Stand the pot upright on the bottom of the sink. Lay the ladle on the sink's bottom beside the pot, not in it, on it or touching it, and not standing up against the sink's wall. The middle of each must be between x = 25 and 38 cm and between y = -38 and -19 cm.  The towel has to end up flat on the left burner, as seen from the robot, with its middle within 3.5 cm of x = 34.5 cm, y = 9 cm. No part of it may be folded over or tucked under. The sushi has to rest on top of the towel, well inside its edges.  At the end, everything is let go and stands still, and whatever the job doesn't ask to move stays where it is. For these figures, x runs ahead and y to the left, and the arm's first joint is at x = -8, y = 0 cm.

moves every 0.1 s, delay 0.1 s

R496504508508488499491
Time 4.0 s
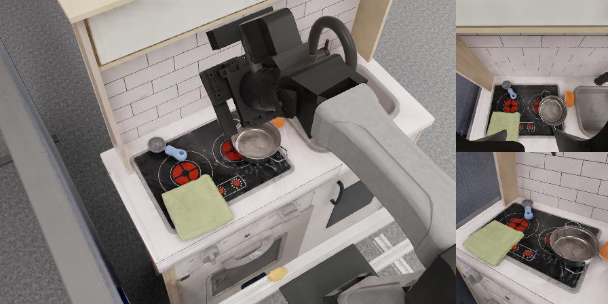C557 R505654369462570561585501552073

R491508516515476497491
R500538518515468492475
R511568517511466487481
R520589510503469485478
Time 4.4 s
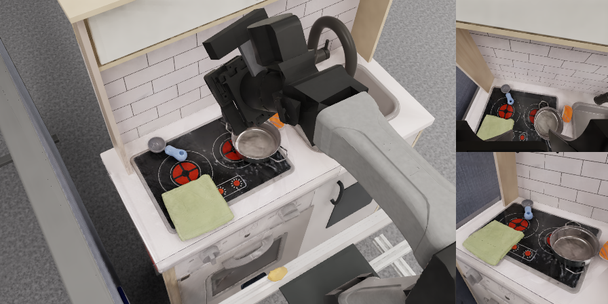C557 R505658373454564562575490566044

R521593505499471485500
R514574501497477489494
R510556496496482493505
R503530496498488498500
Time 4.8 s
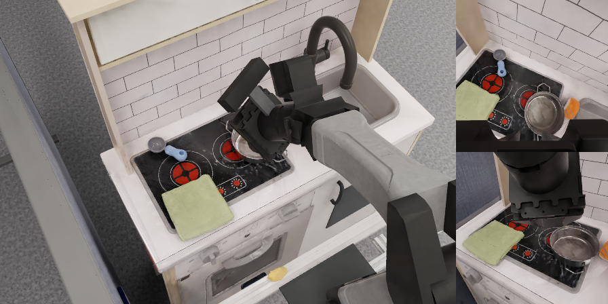C557 R514683375453573549557482581033

R500518496499492500500
R499515495498495500500
R499517492496496500500
R500518490495497500500
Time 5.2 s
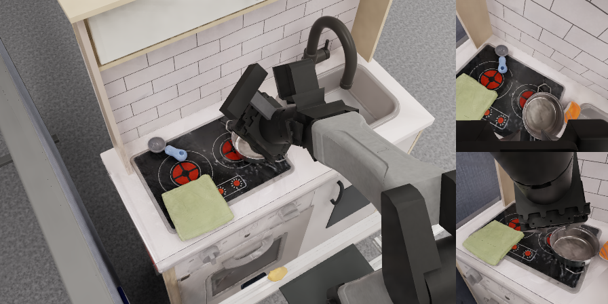C557 R514685376451572549551479583032

R500519490494497500500
R501517491494498500500
R501511494496499500500
R501505497
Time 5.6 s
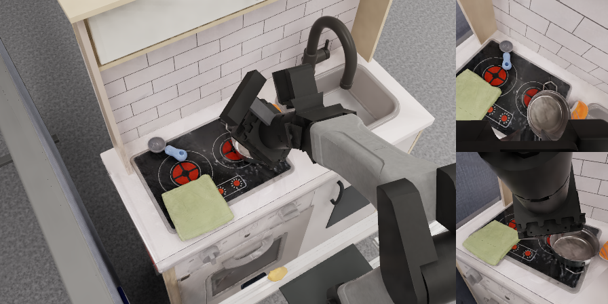C557 R514688374450574545549482585032

hold
hold
hold
R494503512503502501500
